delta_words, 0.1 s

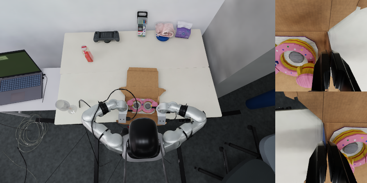R 147 945 159, 0 100 -1, -100 0 4, 3. L -87 947 170, 0 100 0, -100 0 3, 2. Camera 1016, 0 95 31, 100 0 0

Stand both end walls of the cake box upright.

R right 2 away 1 tipright 1 close 3 L right 0 tipaway 0 close 2
